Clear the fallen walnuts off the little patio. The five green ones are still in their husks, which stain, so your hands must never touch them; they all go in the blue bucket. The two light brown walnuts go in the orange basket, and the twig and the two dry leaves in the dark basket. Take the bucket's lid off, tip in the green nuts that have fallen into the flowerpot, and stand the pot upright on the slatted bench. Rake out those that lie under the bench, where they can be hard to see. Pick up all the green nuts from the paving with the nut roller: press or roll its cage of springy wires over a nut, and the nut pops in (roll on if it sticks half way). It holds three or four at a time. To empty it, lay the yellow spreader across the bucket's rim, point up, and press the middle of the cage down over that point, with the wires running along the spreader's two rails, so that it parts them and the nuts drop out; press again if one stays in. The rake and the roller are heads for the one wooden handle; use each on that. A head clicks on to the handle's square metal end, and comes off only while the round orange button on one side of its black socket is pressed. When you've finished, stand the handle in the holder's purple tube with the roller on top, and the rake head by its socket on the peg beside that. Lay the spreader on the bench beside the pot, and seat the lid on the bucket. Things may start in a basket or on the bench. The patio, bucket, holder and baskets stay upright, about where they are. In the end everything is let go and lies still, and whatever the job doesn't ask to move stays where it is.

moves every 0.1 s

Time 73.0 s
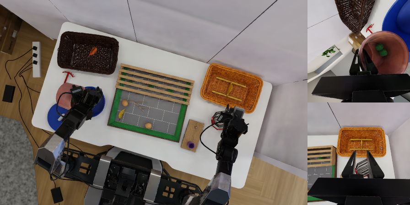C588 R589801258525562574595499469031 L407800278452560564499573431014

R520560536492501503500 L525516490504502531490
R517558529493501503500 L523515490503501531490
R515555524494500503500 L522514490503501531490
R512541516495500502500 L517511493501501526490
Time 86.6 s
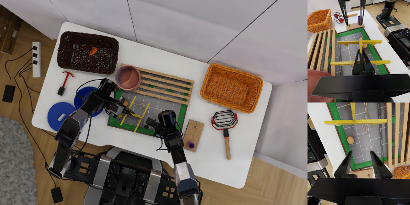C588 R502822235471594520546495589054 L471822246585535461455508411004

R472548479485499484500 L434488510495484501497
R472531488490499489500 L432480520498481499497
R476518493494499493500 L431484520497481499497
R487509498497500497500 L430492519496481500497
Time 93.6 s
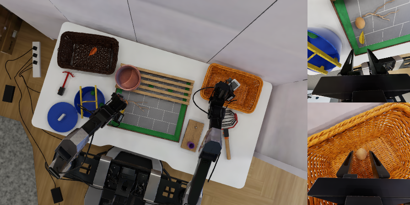C588 R600841287557562554569499428048 L452830247506600503588496453041

R502502499 L515531495494496509500
R502503499 L507513497498499505500
R502503499 L503504499
R501502499
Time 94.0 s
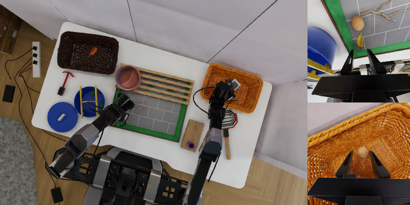C588 R601841287558562554569499427049 L455836247500600500589500455041

hold
hold
hold
hold
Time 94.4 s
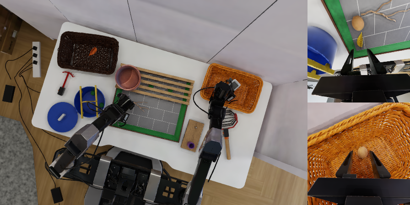C588 R601842286557562554569499428049 L455836247500600500589500455041

hold
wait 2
L501513500
L501526501
L500533500
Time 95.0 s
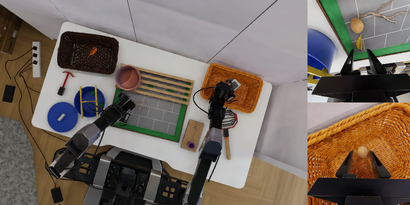C588 R601842286557562554569499428049 L456841247501600501589500455041

L499534499
L499526499
L499520499
L499512499499499500460
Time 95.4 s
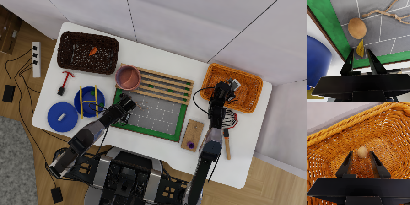C588 R601842286557562554569499428049 L455849247500600500589500455034

L499506500499499500460
L500502500500500500473
L500501500500500500493
L500504500
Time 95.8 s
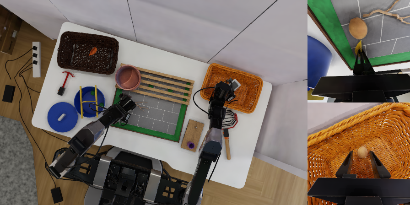C588 R601842286557562554569499428049 L455849247500600501589501455001

L500504500
L498488500
L496472501
L490468506
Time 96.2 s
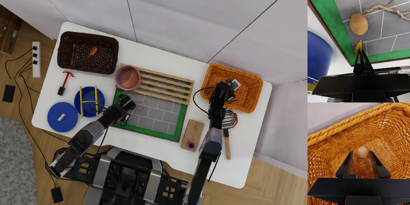C588 R601842286557562554569499428049 L454845246498600499589501454001

L485470512
L487483510
L493493505
L499497501
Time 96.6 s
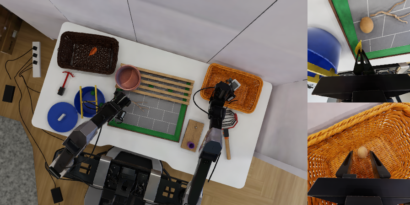C588 R601842286557562554569499428049 L450840249499600500590501455001

L500497500
L500497500
L499497500
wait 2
R497486498 L496490509503501498500
R494472495 L491482519505502496500
R489452493501500500505 L483471537510503492500
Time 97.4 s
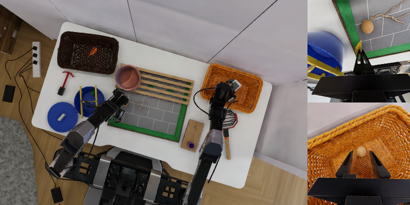C588 R600836284557563553569498427050 L448836253503600503587499451001

R486441492502499500505 L477464549513503490500
R467451491500493498500 L474465557515503489500
R451463491500487497500 L473470560516504488500
R433485489497481496500 L471477561516504488500
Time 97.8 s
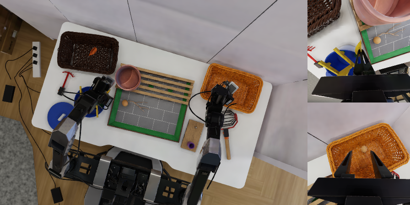C588 R588818281553560560576497435053 L439824274519596521582497443001

R427499487496479496500 L468480562515503488500
R424507485495478496500 L468482563516503488500
R425509485495478496500 L468484564517504488500
R426508485496478496500 L467490563515504489500
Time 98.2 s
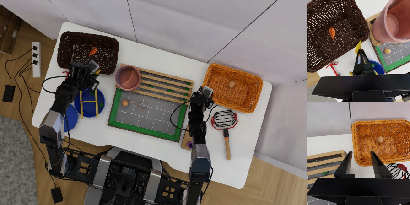C588 R561820276538561569591489460053 L429816297537584539576496435001

R426505486497478496500 L466493564515504489500
R426506486497478495500 L466500565516504489500
R425506486497478495500 L466507564515504489500
R425507485496479496500 L474526554512503491500
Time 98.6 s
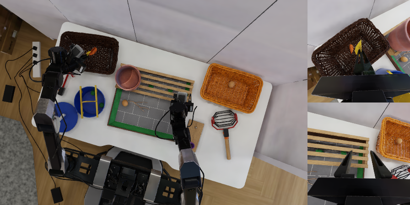C588 R533823271520563575598482488053 L418815321553567552570499429001

R425506485497478496500 L481541546509502494500
R426507486497478496500 L494551527504501497500
R426508485497478496500 L503552517
R426511485497478495500 L506542507
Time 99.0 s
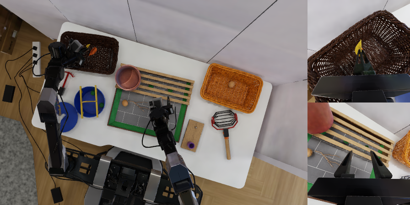C588 R506824266502565576596477517053 L415832332557562555569501428001

R426513486496478495500 L507530505
R426517485496479495500 L505516502499500500530
R427517486496479495500 L502507501500500500530
R431517486496480496500 L501502500500500500521
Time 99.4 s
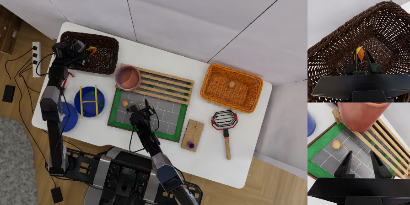C588 R479829261485569571585473545053 L416837332557562554569500427027

R437516487497481496500
R453513490498486497500 L500502500
R466510493498491498500 L500502500
R482506496499495498500
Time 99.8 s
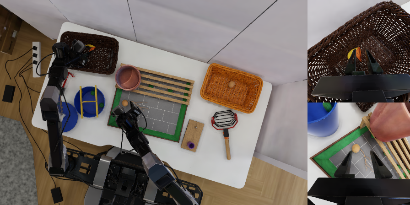C588 R463832258476571566576472559053 L416837332557561554569500427029

R492504498
R497503498
R498504498
R498503498
R497503498
R498503499
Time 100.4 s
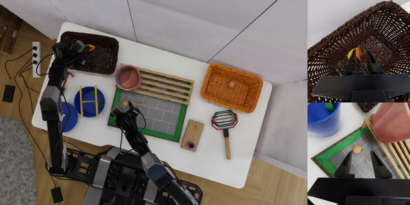C588 R462833257475571566575471560053 L416837332557561554569500427029

R499503499
hold
hold
hold
R497512504
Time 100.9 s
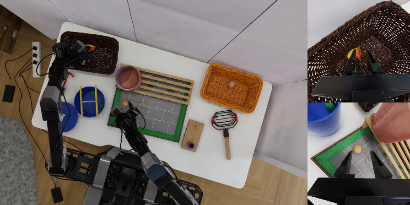C588 R461833258475571566575471560053 L416837332557561554569500427029

R495524508
R495532510
R496532509
R497523509
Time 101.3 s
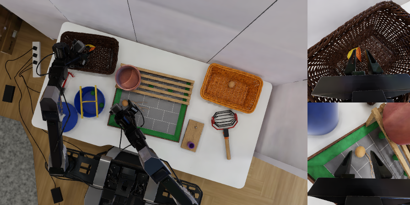C588 R459844260476572565574471560053 L416837332557561554569500427029

R498516508
R499507505500500501460
R500501503500500501460
R501498502501500501460
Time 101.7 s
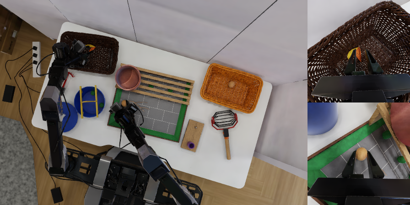C588 R458847261475572565574471560031 L416837332557561554569500427029

R501498502501501500470
R501498502500501500470
R501499501500500500470
R502486499
